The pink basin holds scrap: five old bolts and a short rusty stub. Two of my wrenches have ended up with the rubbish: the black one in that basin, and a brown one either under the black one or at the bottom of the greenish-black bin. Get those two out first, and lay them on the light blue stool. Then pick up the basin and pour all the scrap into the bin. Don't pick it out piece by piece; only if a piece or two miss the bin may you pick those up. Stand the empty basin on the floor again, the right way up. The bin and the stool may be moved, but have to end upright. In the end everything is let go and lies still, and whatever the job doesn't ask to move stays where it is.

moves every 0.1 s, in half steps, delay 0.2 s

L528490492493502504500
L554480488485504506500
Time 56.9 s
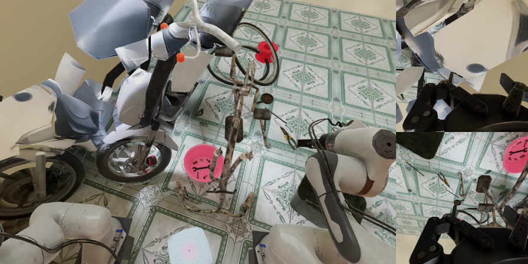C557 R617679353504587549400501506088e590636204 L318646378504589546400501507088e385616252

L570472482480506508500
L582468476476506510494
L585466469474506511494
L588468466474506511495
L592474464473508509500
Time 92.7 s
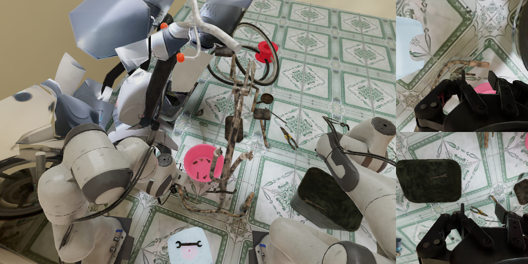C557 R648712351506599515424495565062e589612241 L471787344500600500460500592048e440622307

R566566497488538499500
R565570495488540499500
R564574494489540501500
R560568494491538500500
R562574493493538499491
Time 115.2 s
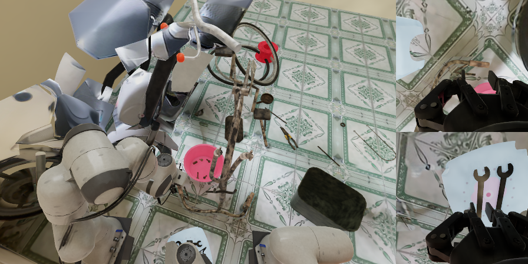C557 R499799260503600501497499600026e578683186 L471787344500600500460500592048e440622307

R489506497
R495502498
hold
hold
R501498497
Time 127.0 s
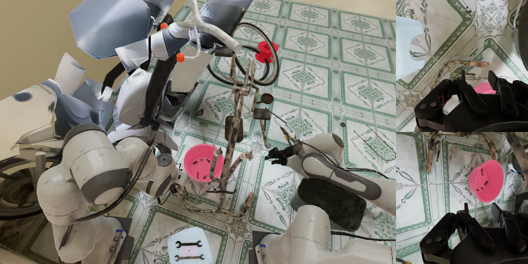C557 R600753369447584513420446527048e668650258 L471787344500600500460500592048e440622307

R490530498499492498500
R491532500501494497500e503506528
R490528498501494497500e503504523
R491526496499494498500
R494522492498494496500
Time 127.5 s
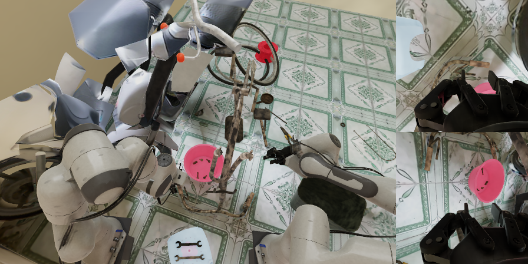C557 R599755371447584513420445525048e668651261 L471787344500600500460500592048e440622307

R497520490498494496500
R497520490498494496500
R496520488498494496500
R497518490498494496500
R496512493
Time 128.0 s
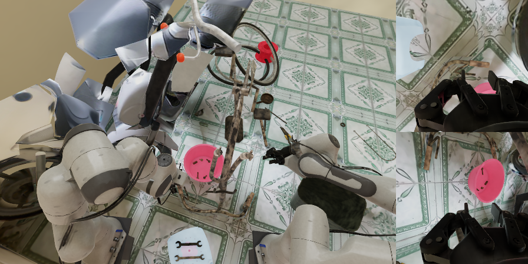C557 R599757371447584513420445524048e669651263 L471787344500600500460500592048e440622307

R498506496
hold
hold
R504500498
hold
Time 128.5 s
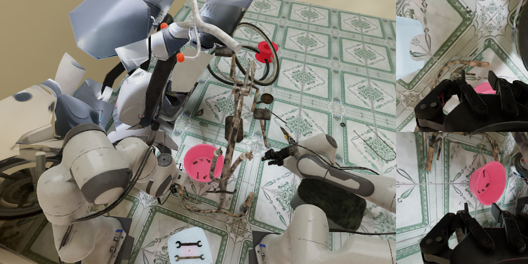C557 R598758370448584511419446523048e669652265 L471787344500600500460500592048e440622307

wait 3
R485520510501498502500
R468544521503498505500
R461552529504496507500
R447560541506496508500
R440562549507496510500
R435566554508498512500
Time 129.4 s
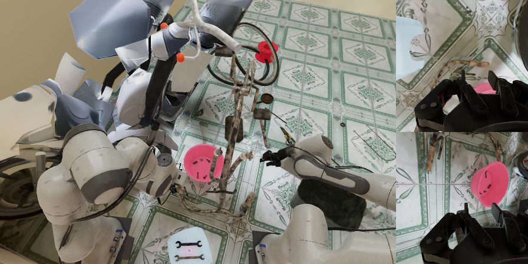C557 R596764371448585510418447521048e669653270 L471787344500600500460500592048e440622307

R433570553506498512500
R433572553507500514500
R431572554507502514500
R431574554506502512500
R429576550506502511500
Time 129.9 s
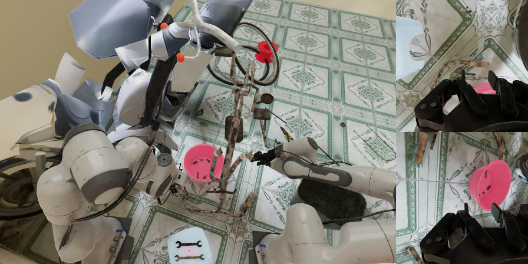C557 R587777378445583510418444514048e670661287 L471787344500600500460500592048e440622307

R429576550507502510500
R428574548506504508500
R426574545506504508500
R425574543505504506500
R428570540505504506500
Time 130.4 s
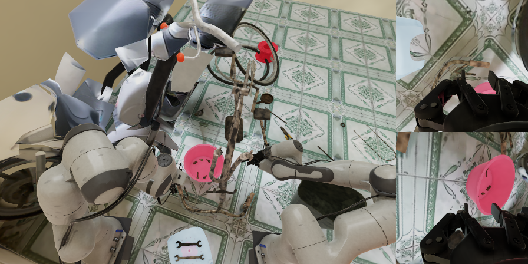C557 R576791384443581511419442510048e667672302 L471787344500600500460500592048e440622307

R433562537505506506500
R442552532504506507500
R451542528503506505500
R461534525503508505500
R473520521503508505500
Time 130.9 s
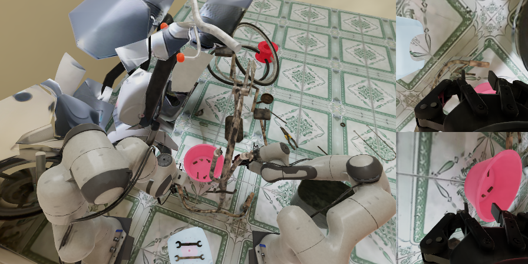C557 R565803388443581512419442507048e660681315 L471787344500600500460500592048e440622307

R475516517503508505500
R476512515501508506500
R475512513501508506500
R472512512501506506500
R471512513501506506500
